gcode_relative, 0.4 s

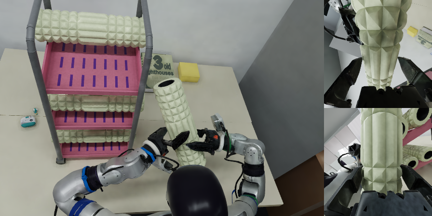R 265 -70 293, 12 99 1, 83 -9 -55, 75. L 275 -30 324, 60 -80 -2, 59 46 -66, 81. Camera -116 196 989, 57 -23 -79, -13 -97 19

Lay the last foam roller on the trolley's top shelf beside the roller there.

T1 G91 G1 X0.8 Y-0.2 Z-0.1 A-0.1 B0.1 C-0.2 S34.2
T2 G91 G1 X6.0 Y-8.7 Z-0.2 A-0.1 B0.0 C-0.1 S81.2
